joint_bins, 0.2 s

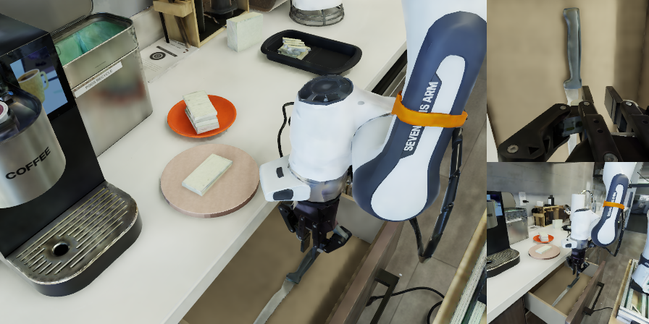R joints 22 9 2 -161 -6 172 -59, 325 158 126, 0 -1 -100, -100 3 0, 20. Camera 108 590 790, 47 -56 -68, -79 -61 -5

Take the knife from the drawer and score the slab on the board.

127 129 128 128 128 128 127 69
